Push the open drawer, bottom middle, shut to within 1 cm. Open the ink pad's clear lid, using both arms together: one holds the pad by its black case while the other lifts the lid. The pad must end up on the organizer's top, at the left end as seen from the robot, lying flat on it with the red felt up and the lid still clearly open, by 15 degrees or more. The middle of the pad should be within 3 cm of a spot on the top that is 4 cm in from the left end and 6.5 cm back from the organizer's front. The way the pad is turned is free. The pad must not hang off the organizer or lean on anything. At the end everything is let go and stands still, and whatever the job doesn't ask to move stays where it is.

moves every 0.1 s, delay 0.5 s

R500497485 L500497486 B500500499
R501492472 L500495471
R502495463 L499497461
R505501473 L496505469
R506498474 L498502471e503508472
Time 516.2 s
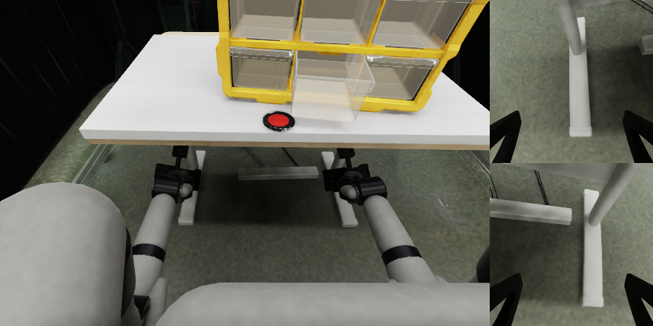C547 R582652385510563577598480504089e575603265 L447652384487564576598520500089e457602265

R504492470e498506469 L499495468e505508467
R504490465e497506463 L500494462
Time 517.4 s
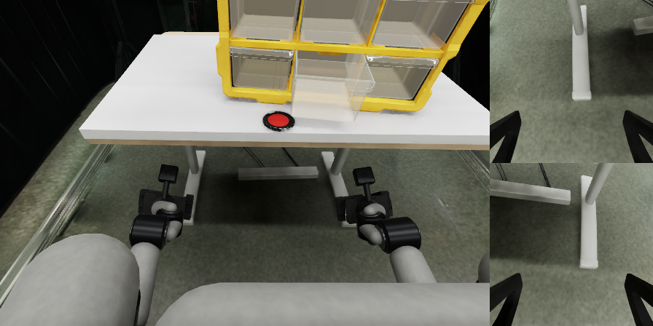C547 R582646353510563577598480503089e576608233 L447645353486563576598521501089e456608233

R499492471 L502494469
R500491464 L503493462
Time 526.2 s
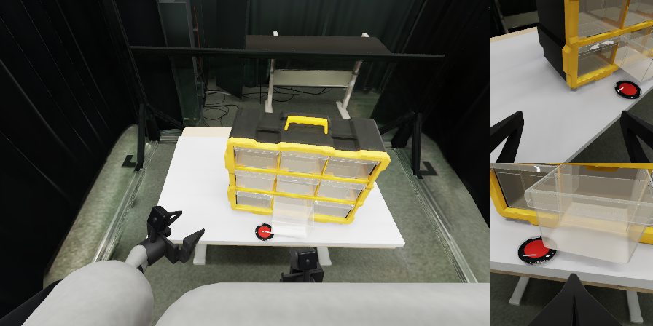C545 R534665326487527595599501514000e563608212 L467645335560526576578500438085e420583230

R510501535
R510500533
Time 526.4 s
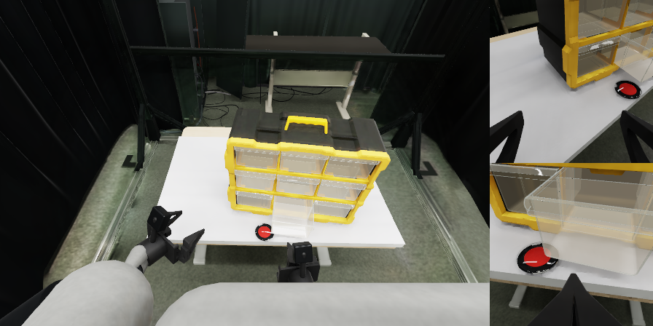C545 R532665332487527595599501513000e562609216 L467645335560526576578500438085e420583230

R508500522
R508500517
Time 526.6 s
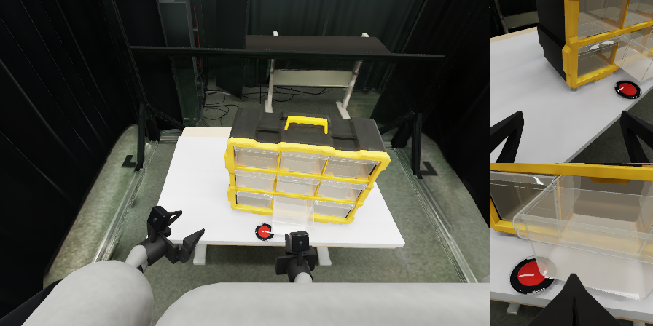C545 R531665338487527595599501514000e559611221 L467645335560526576578500438085e420583230

R507501516
R508501517e495501513
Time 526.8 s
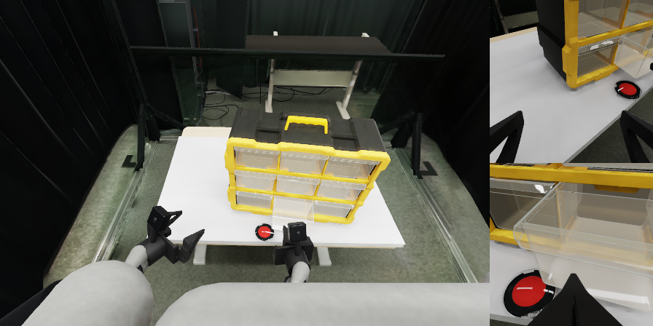C545 R531665344486527595599502514000e556612225 L467645335560526576578500438085e420583230

R507501513
R506500510
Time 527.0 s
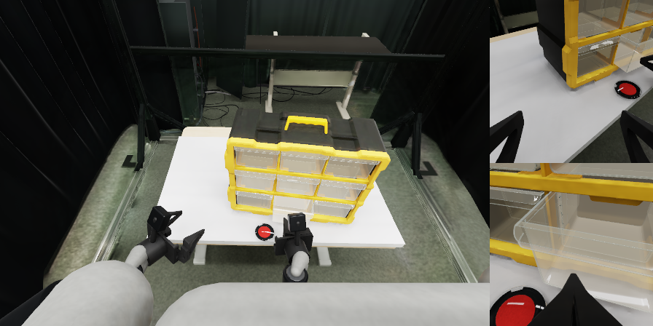C545 R532664350486526595599501514000e555613230 L467645335560526576578500438085e420583230

R506501508
R506501508
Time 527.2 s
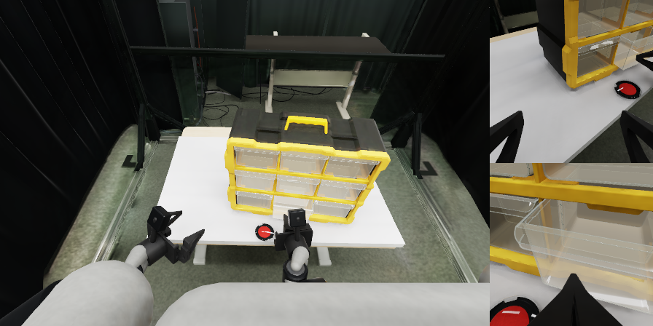C545 R532664353486526595599500514000e555614232 L467645335560526576578500438085e420583230

R505501506
R505500506
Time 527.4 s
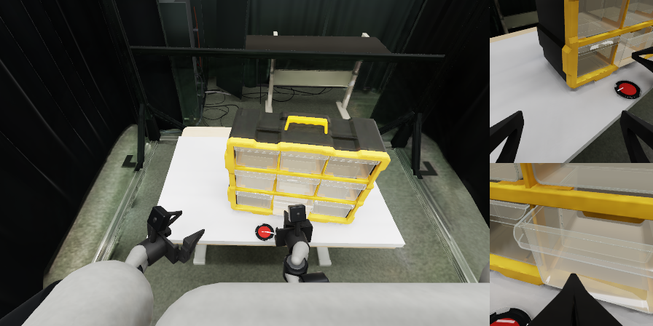C545 R533664356486526595599501514000e554614234 L467645335560526576578500438085e420583230

R505500507
R506500507
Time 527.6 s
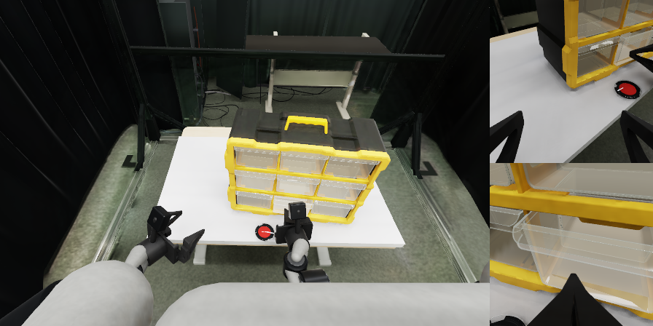C545 R533664358486526596599501514000e554614236 L467645335560526576578500438085e420583230

R505500505
R505501503
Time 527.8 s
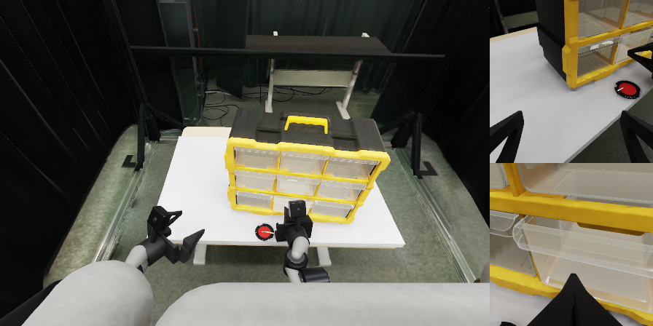C545 R533664359486526596599501514000e554614237 L467645335560526576578500438085e420583230

R505500503
R506500502
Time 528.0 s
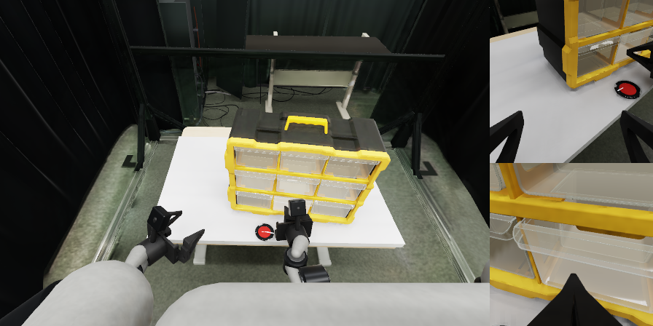C545 R534664360486526595599501514000e554614238 L467645335560526576578500438085e420583230

R505500502
R505500502
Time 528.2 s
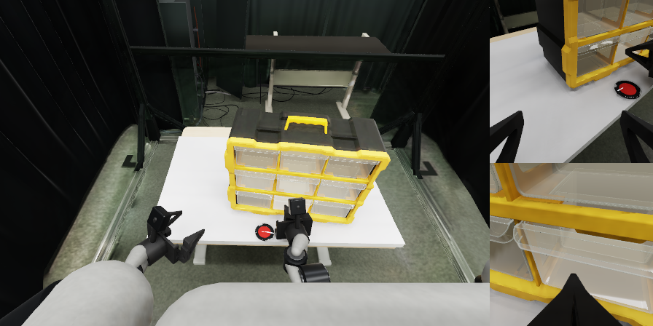C545 R534664361486526595599501514000e553614239 L467645335560526576578500438085e420583230

R505500502
R505501502
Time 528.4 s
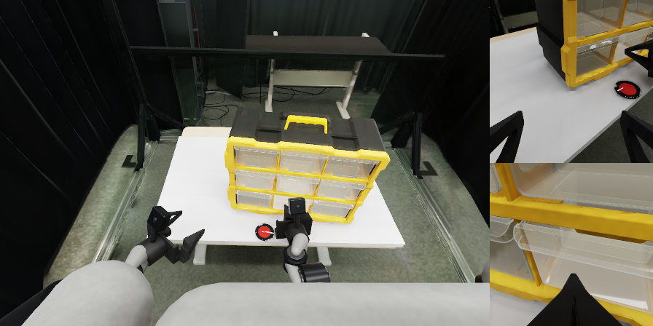C545 R533664361486526595599501514000e553614239 L467645335560526576578500438085e420583230

R505500502
R505500501
R506500501
R505501501
R503501487499502500521
R501501474499502500521
R495502468498499499536
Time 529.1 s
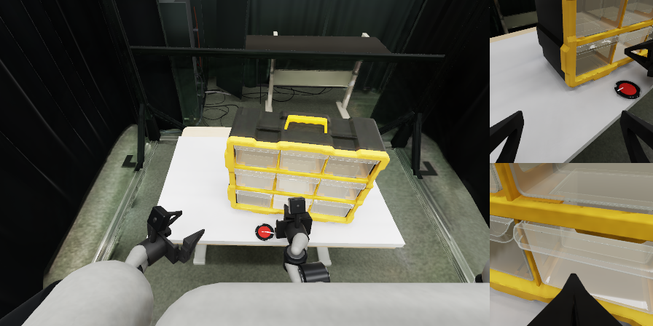C545 R533664362486526595599501514000e553614239 L467645335560526576578500438085e420583230

R488508466495496498522
R481507473492492497524
R476504480490489497515
R475503484489488497521
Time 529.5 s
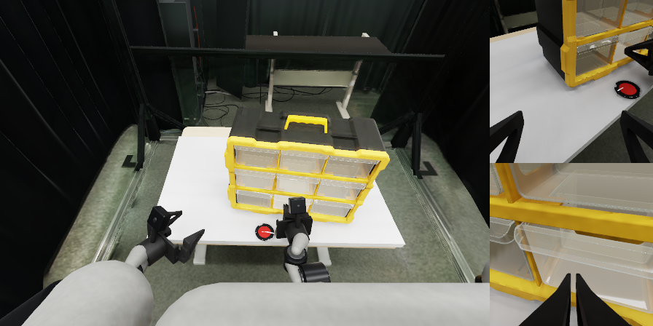C545 R534663361487526596599502513011e553614237 L467645335560526576578500438085e420583230

R479502487491489497515
R483502489493491498508
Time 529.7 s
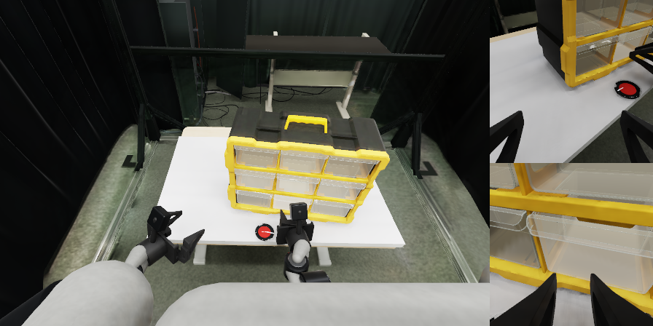C545 R533664355486528595599501514033e554614233 L467645335560526576578500438085e420583230

R489502492496495499500
R491499494497496499514
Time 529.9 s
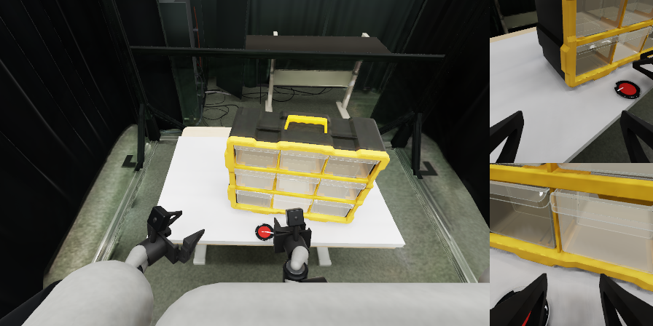C545 R529665350482534592598500519048e555613229 L467645335560526576578500438085e420583230

R490500494496495498514
R489500494496495498508e511499503
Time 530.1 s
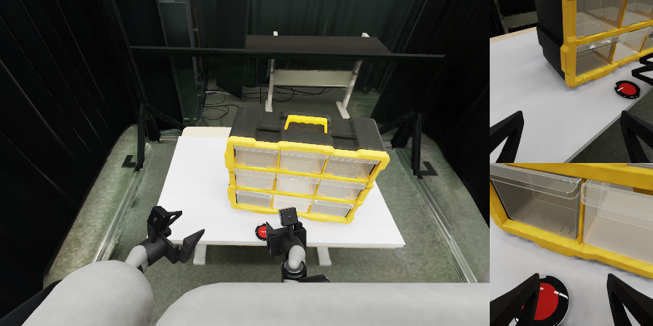C545 R525666348475541588596500527061e557613228 L467645335560526576578500438085e420583230

R491500495497495499500e511499504
R493499495497496499500
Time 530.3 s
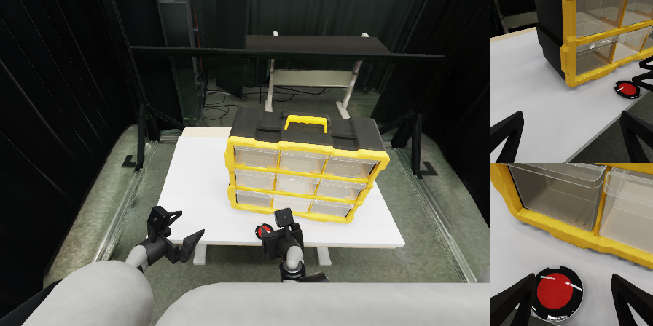C545 R522667346471545584595501532065e559613227 L467645335560526576578500438085e420583230

R493500495497497499500
R490499494497496500500
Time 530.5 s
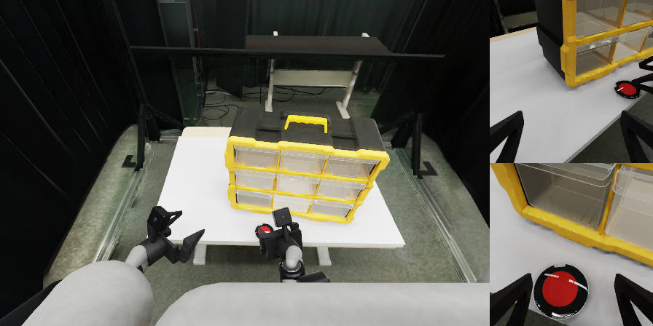C545 R521667345470547583594501533071e559613227 L467645335560526576578500438085e420583230

R493500495498497500500
R497499497
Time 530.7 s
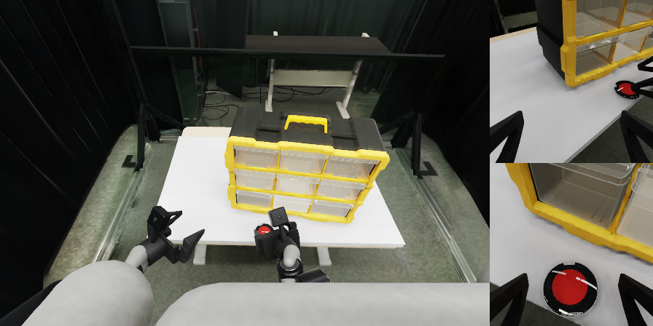C545 R518667344467550580593500538078e561613228 L467645335560526576578500438085e420583230

R497499497
R497500497
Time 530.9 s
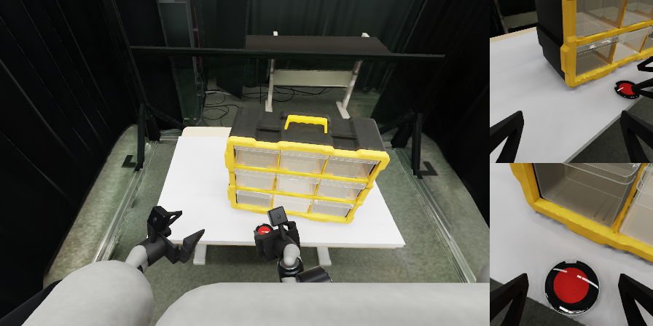C545 R518667344466552579592500539078e562613229 L467645335560526576578500438085e420583230

R497499497
R497499497
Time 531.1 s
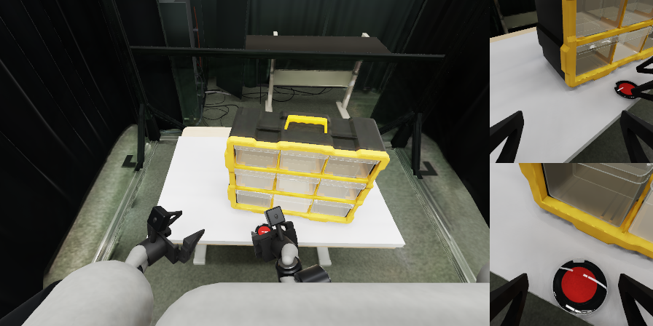C545 R516667343465553577591501541078e562613229 L467645335560526576578500438085e420583230

R499499498
hold
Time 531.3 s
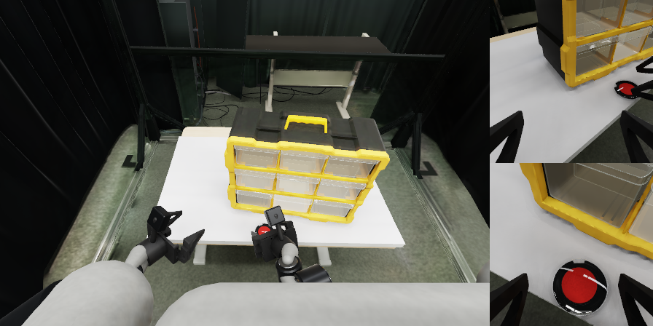C545 R516667343465553577591501541078e562613230 L467645335560526576578500438085e420583230

hold
hold
R503505501
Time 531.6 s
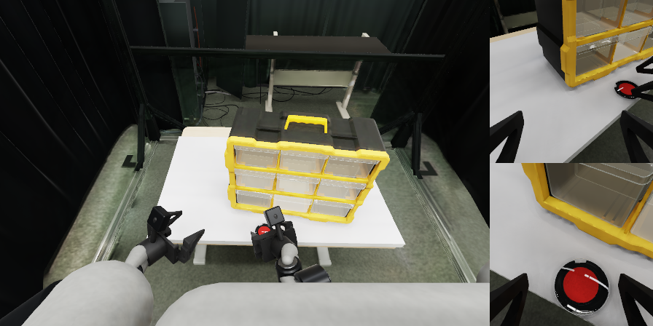C545 R516667343464553577591501542078e563613229 L467645335560526576578500438085e420583230

R505508503
R505510503
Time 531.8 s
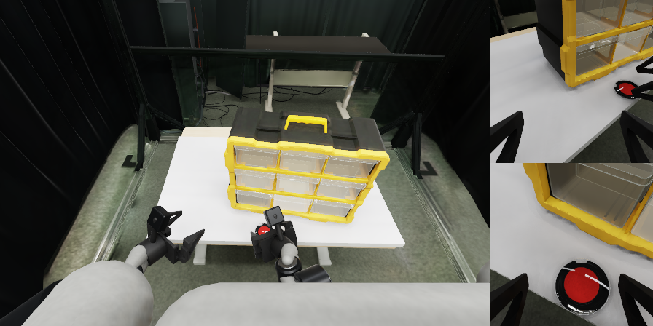C545 R516667343464553576591501542078e563612229 L467645335560526576578500438085e420583230

R507505505
R503504505500500500496
R502505505
R502505505
R501504506
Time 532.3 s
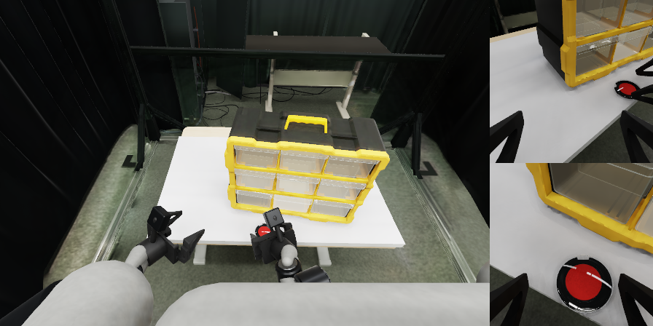C545 R516669342463554576590501543078e563613230 L467645335560526576578500438085e420583230

R501504507
R502503506
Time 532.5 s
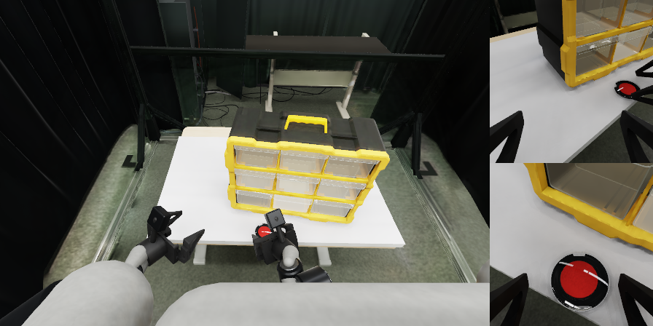C545 R517671342464554576590500543077e563613230 L467645335560526576578500438085e420583230

R502501505
R502499504
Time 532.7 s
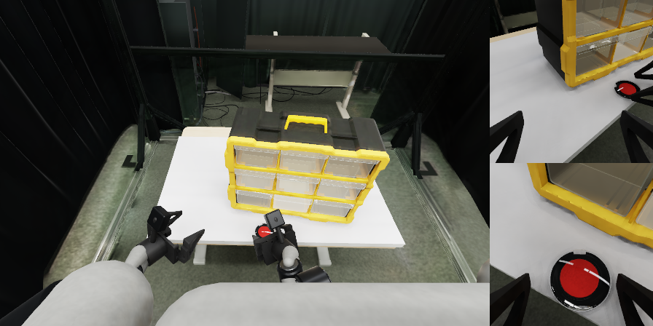C545 R517672343463555575590500544074e563613231 L467645335560526576578500438085e420583230

R502499503
R502499502
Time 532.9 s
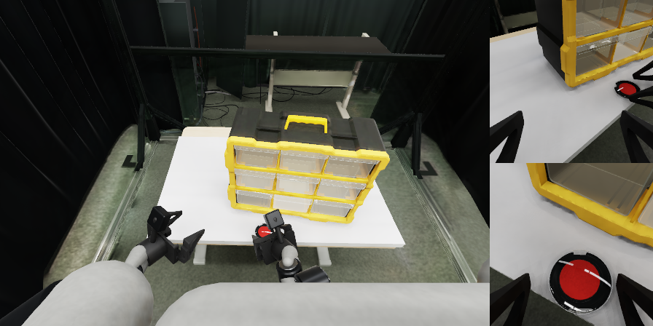C545 R516673343463555575590501544074e563613232 L467645335560526576578500438085e420583230

R503499503
R502499502
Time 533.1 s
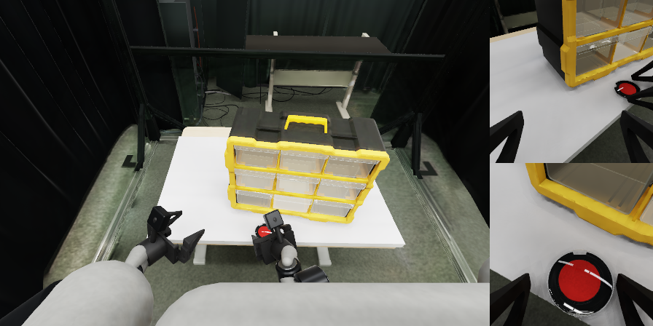C545 R516674344463555575590501544074e563613233 L467645335560526576578500438085e420583230

hold
hold
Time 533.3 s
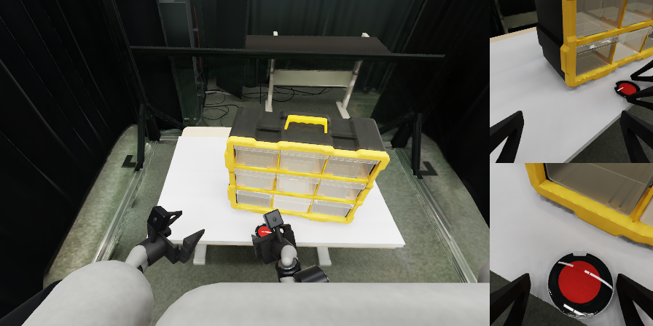C545 R516674344463555575590501544074e562613233 L467645335560526576578500438085e420583230

hold
R500500501
R499501502
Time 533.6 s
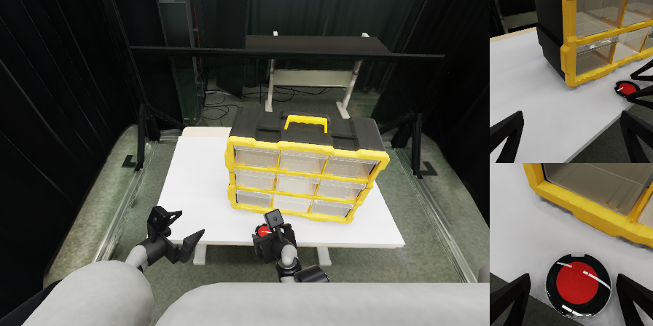C545 R517674344463555575590501543074e562613233 L467645335560526576578500438085e420583230

R499501503
R499501503
R499501503
R499501503
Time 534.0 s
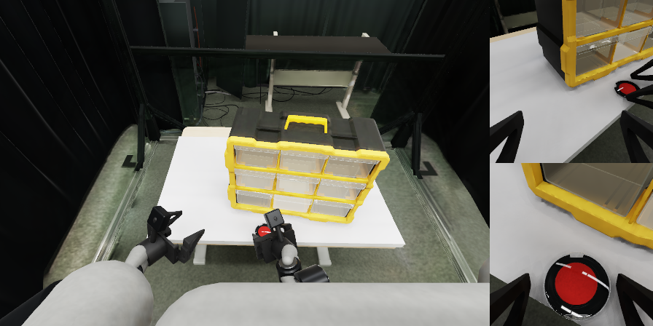C545 R517674344463554576590501543074e562613233 L467645335560526576578500438085e420583230

R500500502500500500494
R500499501501500500494
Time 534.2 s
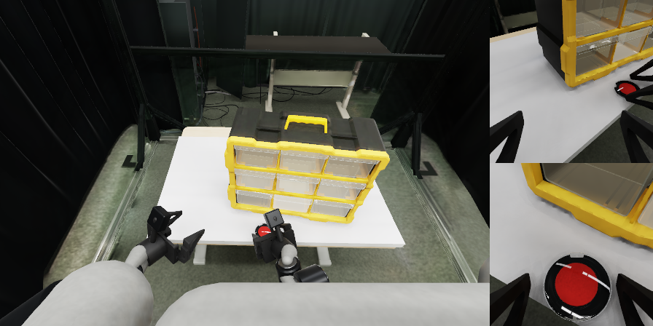C545 R516674345463554575590501543074e562613233 L467645335560526576578500438085e420583230

R500499500500500500488
R500500500500500500488
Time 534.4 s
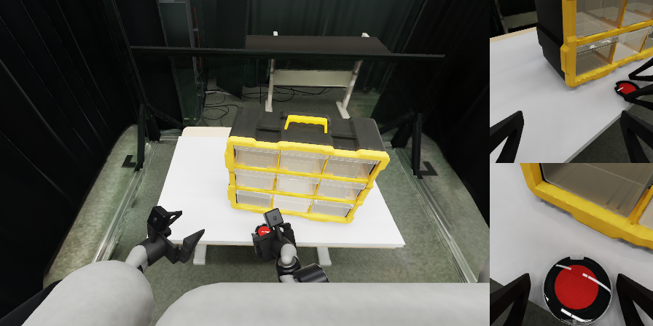C545 R516675345463554576590501543074e562613234 L467645335560526576578500438085e420583230

R500500500500500500488
R500500500500500500488
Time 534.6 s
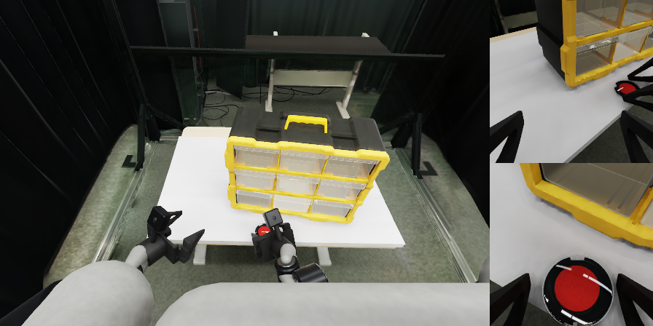C545 R516675346463554575590501543074e561613235 L467645335560526576578500438085e420583230

R501500500500500500494
R500500500500500500494
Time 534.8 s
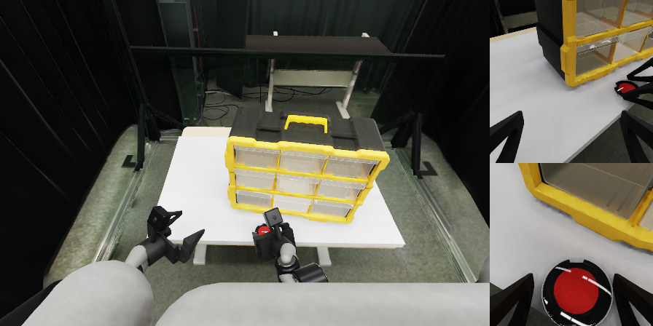C545 R516675346463554576590501543066e561613235 L467645335560526576578500438085e420583230

R500500500500500500494
R500500500500500500504
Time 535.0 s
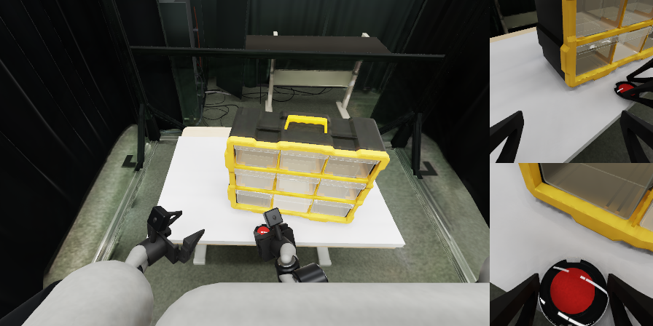C545 R516675346463554576590501543058e561613235 L467645335560526576578500438085e420583230

hold
hold
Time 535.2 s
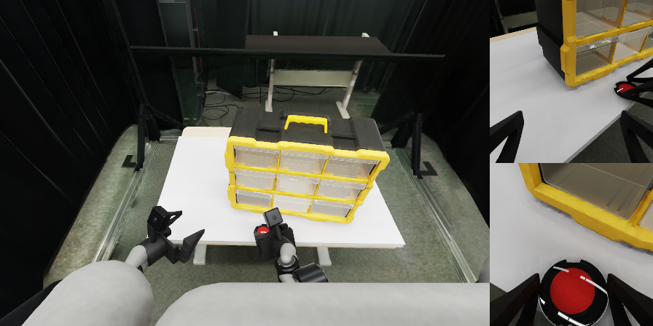C545 R516675346463554576590501543058e561613235 L467645335560526576578500438085e420583230

R500489494 L515490497505507499500
R499479490 L530480494509513499500
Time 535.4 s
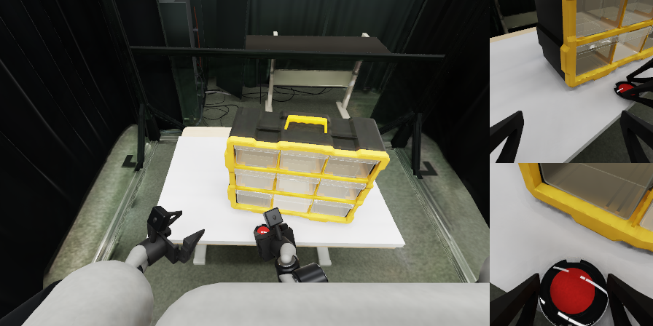C545 R516675346463554576590501543058e561613235 L467645335560526576578500438085e420583230

R497469490502497503500 L537475494511515498500
R495474486501494506500 L537472496513515498500
R496474488502490509500 L536472496513515498500
R497472491504487510500 L536472496512515498500
R501470494505487510500 L537471496513515498500
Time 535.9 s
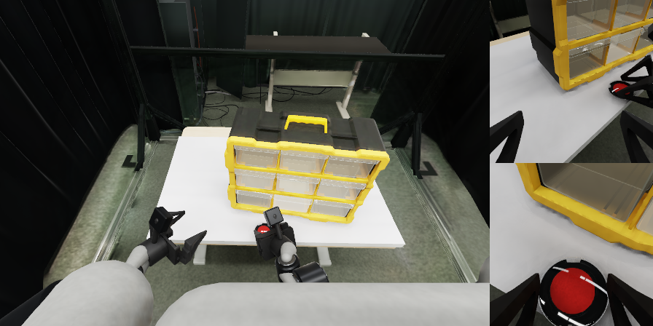C545 R517672346464553576590501543058e562613234 L471644334565523572574502433085e420583230

R499469493504486512500 L537471496513515497500
R498469493504486512500 L534479499510512497500
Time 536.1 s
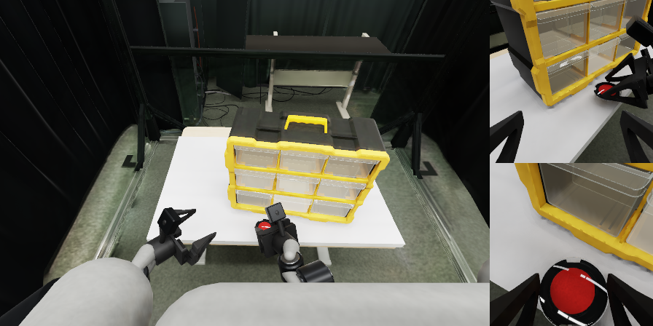C545 R516666345461551576589502545058e564613231 L479640332573517566566507425085e421584231

R499470493505487511500 L531486504509509499500
R497468493505487512500 L526499511505504500494
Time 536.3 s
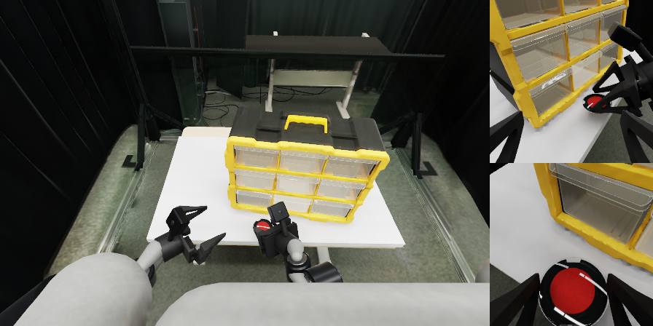C545 R515662343454548574587507550058e566612229 L484636331578513561560511421085e422585231

R498469494505487512500e520493505 L523505515502501499494
R498480496503492507500e515495505 L514504511
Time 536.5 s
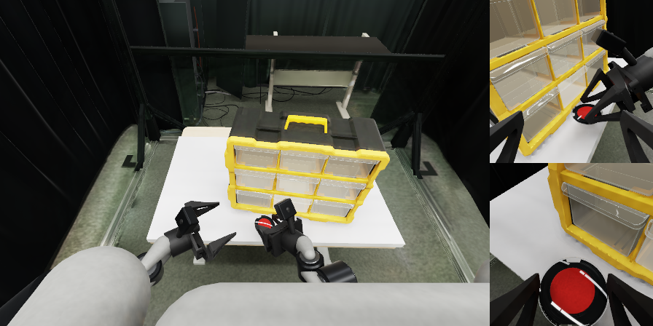C545 R515655342441541570579512560058e572611228 L494630329586506550549519415085e424588233

R499482498503492505500 L505499506
R498479496503491507500 L500498503
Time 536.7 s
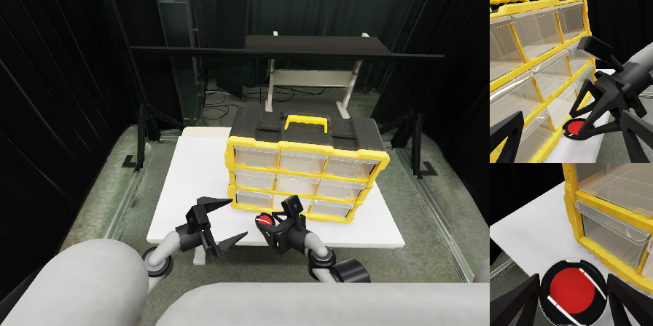C545 R516649341432534565572517567058e576610228 L501627328590501543542524412085e426591235

R500479498504492507500 L500499502
R500487498502495504500
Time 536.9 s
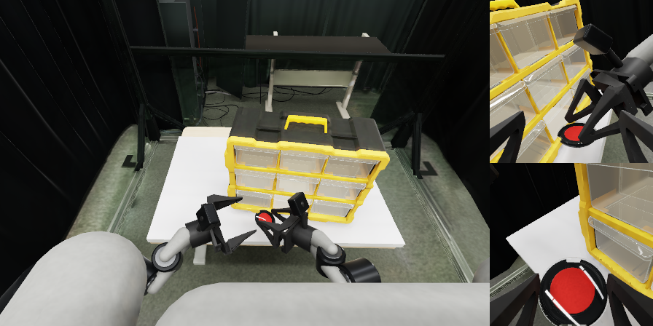C545 R515644339423525559564521574058e579609228 L506627330591500541539526412080e430594237

R499489498501496503500
R499489497501496504500
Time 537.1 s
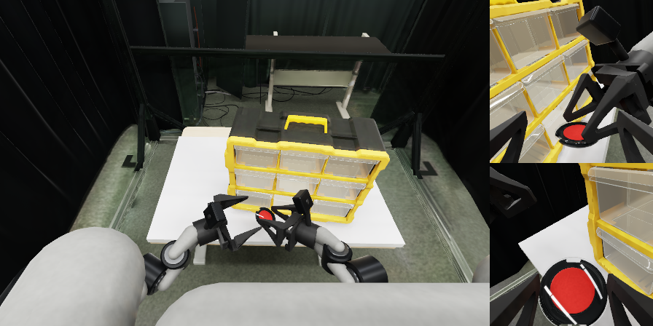C545 R515641339420522556560521577058e582608229 L508628332591499541540526412078e432597238

R499488498502496504500
R499488499502496504500
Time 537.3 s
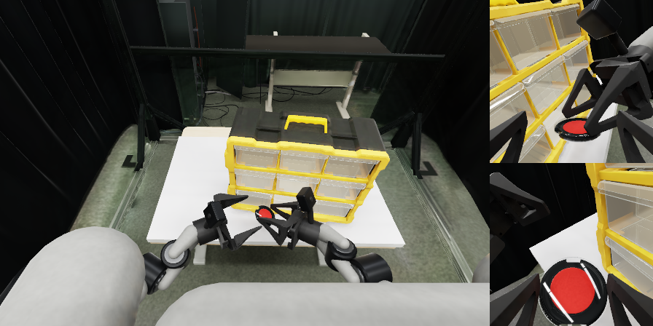C545 R515637338415515551553523582058e583608230 L508628332591499541540526412078e432597238

R500490499502496503500
R500490498502496503500
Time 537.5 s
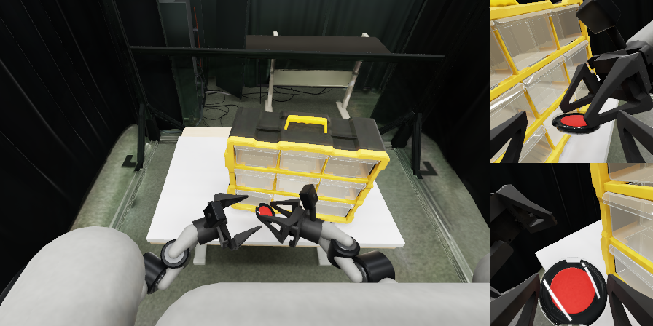C545 R515634338413512548550523584058e584607230 L508627332591499541540526412078e432597238

R500490498501496503500
R499493499501498502500
